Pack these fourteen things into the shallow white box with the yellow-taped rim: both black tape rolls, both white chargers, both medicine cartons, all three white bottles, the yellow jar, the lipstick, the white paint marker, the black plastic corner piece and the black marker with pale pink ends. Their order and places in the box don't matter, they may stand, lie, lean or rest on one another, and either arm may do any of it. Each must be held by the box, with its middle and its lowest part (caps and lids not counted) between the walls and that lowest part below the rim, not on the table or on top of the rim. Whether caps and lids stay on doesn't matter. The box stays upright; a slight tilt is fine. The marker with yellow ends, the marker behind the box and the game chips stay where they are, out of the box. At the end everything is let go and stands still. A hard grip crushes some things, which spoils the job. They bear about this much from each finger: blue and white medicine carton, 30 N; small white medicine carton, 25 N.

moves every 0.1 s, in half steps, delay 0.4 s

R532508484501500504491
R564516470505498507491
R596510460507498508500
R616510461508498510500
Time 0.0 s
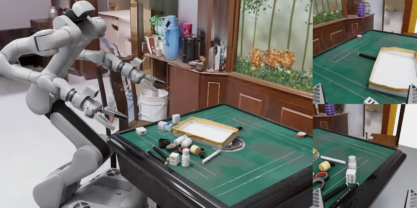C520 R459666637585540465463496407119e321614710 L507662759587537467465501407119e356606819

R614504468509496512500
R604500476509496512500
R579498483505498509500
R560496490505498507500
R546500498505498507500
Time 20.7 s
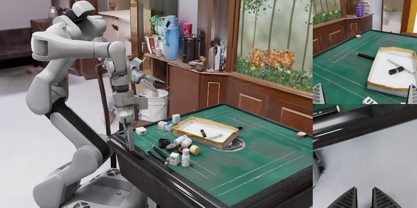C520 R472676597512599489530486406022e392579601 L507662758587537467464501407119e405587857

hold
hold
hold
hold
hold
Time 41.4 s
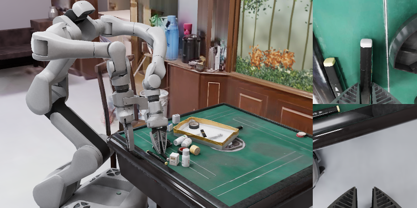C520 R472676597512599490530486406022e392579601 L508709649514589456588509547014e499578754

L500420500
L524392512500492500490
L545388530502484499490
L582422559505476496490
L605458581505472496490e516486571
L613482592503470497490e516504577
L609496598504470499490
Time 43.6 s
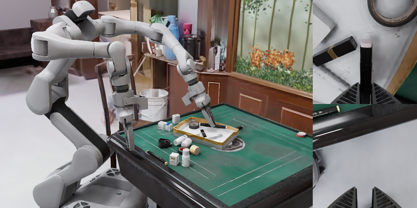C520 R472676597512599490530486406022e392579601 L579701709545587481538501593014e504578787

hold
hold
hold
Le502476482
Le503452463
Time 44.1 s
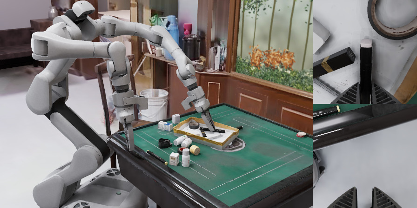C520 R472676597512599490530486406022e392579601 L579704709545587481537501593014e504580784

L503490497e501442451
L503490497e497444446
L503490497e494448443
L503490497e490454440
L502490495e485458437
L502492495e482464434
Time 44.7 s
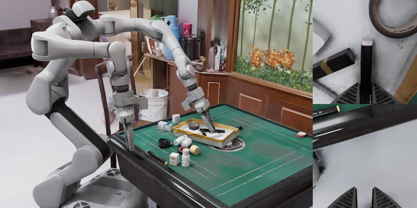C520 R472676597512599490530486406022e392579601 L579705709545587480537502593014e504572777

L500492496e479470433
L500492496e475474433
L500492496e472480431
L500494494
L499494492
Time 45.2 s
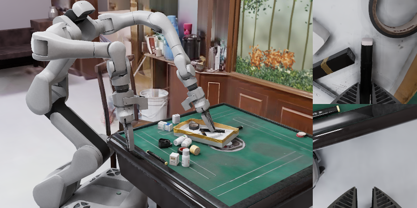C520 R472676597512599490530486406022e392579601 L579705710545587480537502593014e501563762

L498496494
L500502504
hold
hold
hold
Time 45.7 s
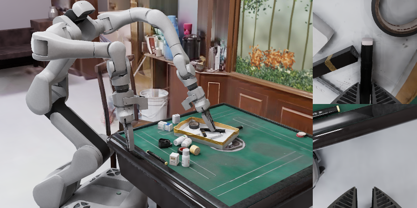C520 R472676597512599490530486406022e392579601 L580704709545587480537502593014e497560753

hold
hold
hold
hold
L495468498493490505514
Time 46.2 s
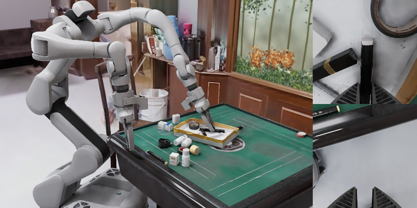C520 R472676597512599490530486406022e392579601 L579705709545587481537501593014e497560753

L492438495488482509511
L472434476471452519509
L451448461454426530500e515466580
L439464457451416533500e518486583
L434478460452414537500
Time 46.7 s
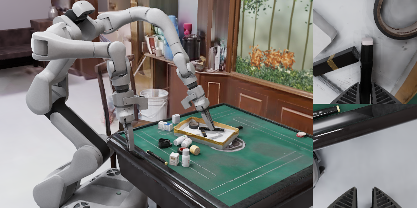C520 R472676597512599490530486406022e392579601 L578699709543588480531507595023e497557757

L423492454456414542500
L418498452459414545500
L410504448462416546500
L404510448464416547500
L394518444469418550500
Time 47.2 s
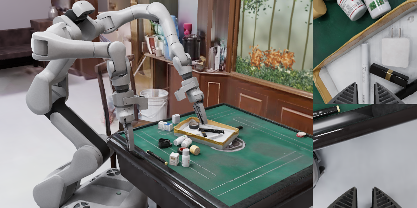C520 R472676597512599490530486406022e392579601 L560690694533589468454544577023e500552771

L387528442473422553500
L399534452482444539500
L416534463491464527500
L449522478497484514500
L482512496
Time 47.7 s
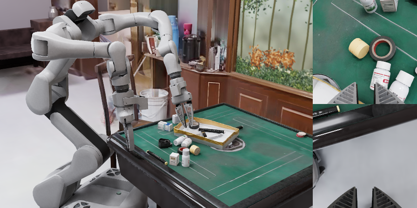C520 R472676597512599490530486406022e392579601 L534687674522588457404526505023e503561777

L496504501
L497502503
L497502503
L497502503
L496502501
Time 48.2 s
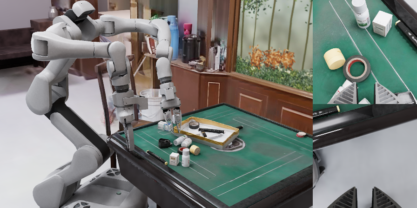C520 R472676597512599490530486406022e392579601 L523691669519588456402515488023e504570776

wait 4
L504524483500500500509
L508548465500500500509
L509558456500500500505
L507560455
L505554462
L503548469
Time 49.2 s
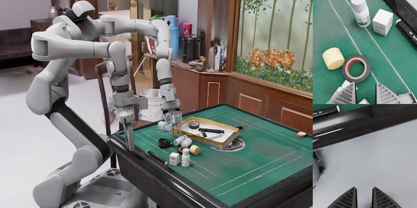C520 R472676597512599490530486406022e392579601 L524696666519588457402515488031e503573772

L504536477
L504530483
L505516490
L502506495
L500500500
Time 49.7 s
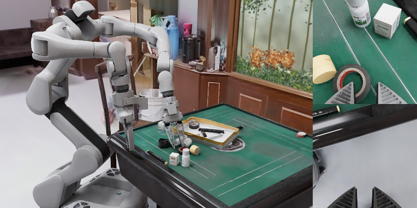C520 R472676597512599490530486406022e392579601 L526708658519588457402515488031e502580762

L500500500500500500500
L501492504
L500492504
L503494501
L504496500
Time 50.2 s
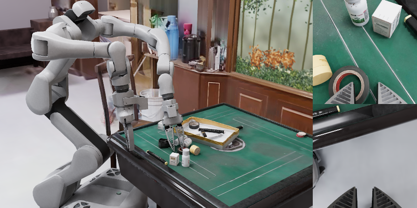C520 R472676597512599490530486406022e392579601 L526710658518589457402515488031e501581761

L504498500
L506498493499500498469
L510498488499502496469
L509500490499502498488
L504500494498502501489
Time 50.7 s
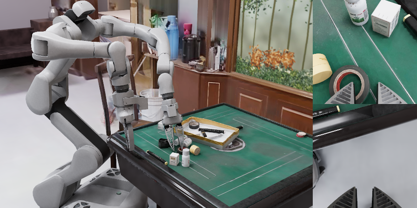C520 R472676597512599490530486406022e392579601 L525709658518589457402514488031e501581761

L503498497497500499489
L504498499499500498489
hold
hold
hold
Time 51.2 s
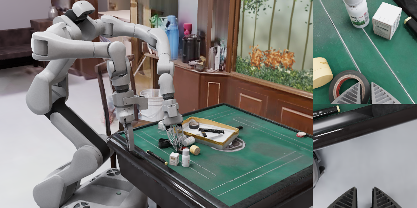C520 R472676597512599490530486406022e392579601 L526709657519588457402515488012e501581760

hold
L502488499
L502476499
L500458500
L501446502
L514414508
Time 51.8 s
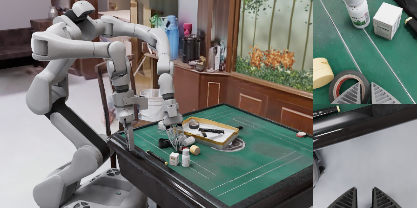C520 R472676597512599490530486406022e392579601 L526708657519588457402515489012e501580761

L524386512501498497490
L568402532502496495490
L608432554504496494490
L632460568506494493490
L637472569506492493490
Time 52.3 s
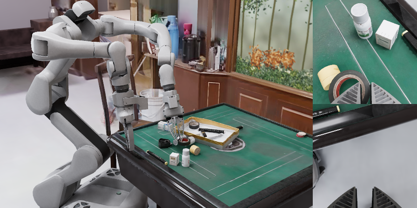C520 R472676597512599490530486406022e392579601 L527691658519588457402515488012e502572764

L633492566504492494490
L632504562502494495490
L591548545502496495490
L553584523
L512604508
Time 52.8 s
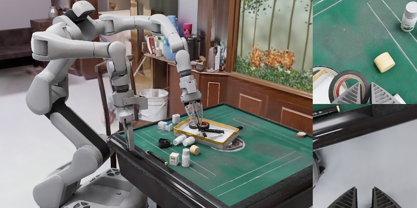C520 R472676597512599490530486406022e392579601 L557682673524589462403520485012e502564767

L499596503
L493576498
L494558500
L494532500
L494514500
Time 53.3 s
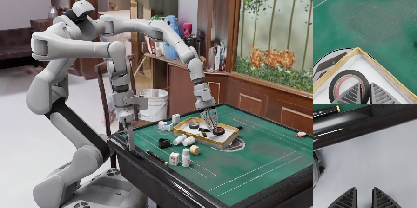C520 R472676597512599490530486406022e392579601 L572699679528589463404523483012e502572764

L497504499
hold
hold
hold
hold
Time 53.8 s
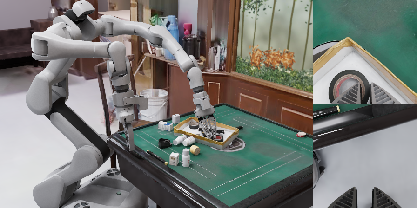C520 R472676597512599490530486406022e392579601 L571706679527589463404522483012e502578761

hold
L494472500500498500514
L487444499500498500514
L482406496500496500513
L477386496498496501500
L444416476486472507500
L421458461477454513500
L431500485485468512500
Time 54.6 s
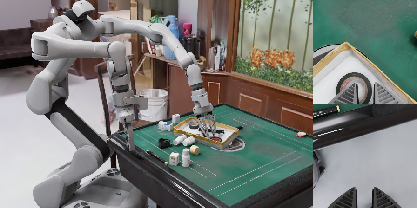C520 R472676597512599490530486406022e392579601 L567697679527589463404522483024e503574765

L426528485488470513500
L408532459478460515500
L402534455481470513500
L415530467489480511500
L454510479494490507500
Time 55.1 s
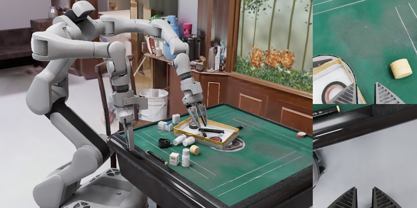C520 R472676597512599490530486406022e392579601 L554685670532585459412511454025e504572775

L478504491
hold
hold
hold
hold
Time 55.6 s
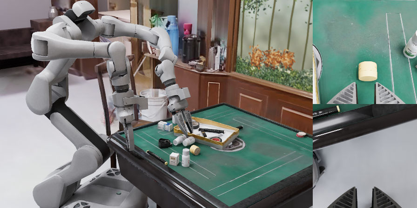C520 R472676597512599490530486406022e392579601 L538690663534583456420500439025e504581777

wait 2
L511522483500500500533
L521544464500500500533
L524558457500502500517
L523556457
L519550465
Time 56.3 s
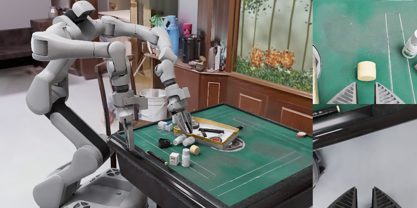C520 R472676597512599490530486406022e392579601 L539691661533583455421499439040e504583775

L515546471
L511538479
L509530484
L505516492
L501506497
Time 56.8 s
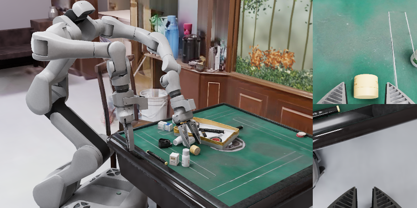C520 R472676597512599490530486406022e392579601 L545704652533583455421499439056e501587763

hold
hold
hold
hold
hold
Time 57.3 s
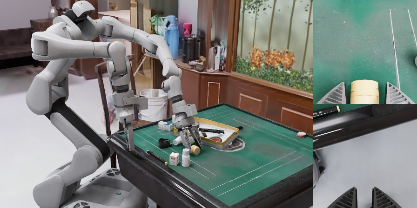C520 R472676597512599490530486406022e392579601 L546707650533583455420499439056e500589758

L500500500500500500460
L500500500500500500460
L500500500500500500461
L500500500500500500461
L500500500500500500462
L502464506
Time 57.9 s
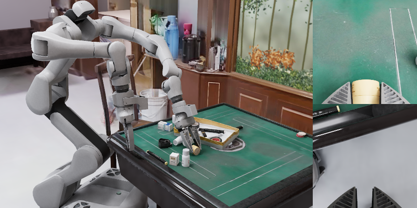C520 R472676597512599490530486406022e392579601 L546707650533583455420499440040e500589758

L506426511502498499490
L529408549503498497490
L548414584
L566436614504498494490
L569452622504498494490
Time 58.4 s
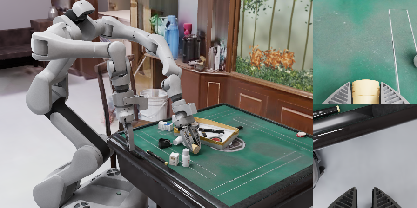C520 R472676597512599490530486406022e392579601 L546701651533583456421499439040e501586763

L568476626505498496490
L570488630505498496490
L564510619505498496490
L557526607
L537546571501498497490
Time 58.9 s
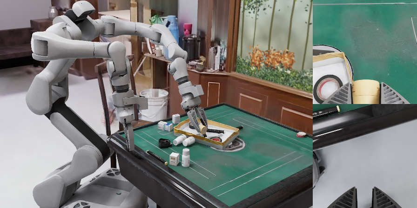C520 R472676597512599490530486406022e392579601 L560688676536583458421504439040e504577781

L525558544
L505558519
L501546508
L499524498
L499508498
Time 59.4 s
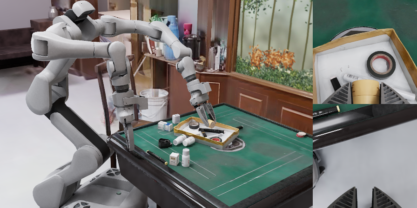C520 R472676597512599490530486406022e392579601 L571696698539583460421508439040e503576793

hold
hold
hold
L497468497502502499514
L494438496504504499511
